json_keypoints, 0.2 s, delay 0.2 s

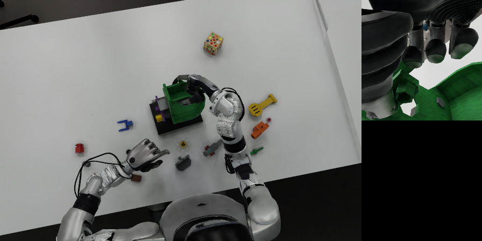R 373 2 217, -7 84 -54, -99 -10 -2, 49, tips -11 -71 135, -12 -133 134, 2 -77 89, 16 -82 84, 33 -86 75. L 209 81 113, -8 -66 -75, 54 -66 52, 32, tips -6 74 134, -7 119 133, 3 80 84, 18 83 80, 32 84 73. Camera 136 38 864, 24 -4 -97, -17 -99 0
{"right": {"points": [381.9, -98.3, 281.3, 407.5, 5.8, 217.1, 338.6, -1.1, 215.9], "thumb": [-10.9, -70.7, 135.0], "index": [-12.4, -132.9, 133.6], "middle": [2.3, -77.4, 89.0], "ring": [16.2, -81.6, 83.8], "little": [32.9, -86.5, 74.9]}, "left": {"points": [219.0, 160.3, 203.1, 222.8, 64.0, 127.0, 194.9, 98.4, 99.8], "thumb": [-5.6, 74.3, 134.3], "index": [-7.4, 119.2, 133.0], "middle": [3.4, 79.6, 83.9], "ring": [17.8, 83.0, 80.2], "little": [32.0, 83.8, 73.4]}}

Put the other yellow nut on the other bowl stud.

{"right": {"points": [381.8, -98.2, 281.3, 400.2, 5.1, 217.1, 345.6, -0.3, 216.2], "thumb": [-10.9, -70.5, 135.1], "index": [-12.3, -132.5, 133.6], "ring": [16.1, -81.6, 83.7]}, "left": {"points": [226.7, 85.8, 196.8, 229.8, 9.9, 99.6, 209.3, 58.8, 77.7], "thumb": [-5.4, 74.7, 134.1], "index": [-7.4, 119.1, 133.0]}}
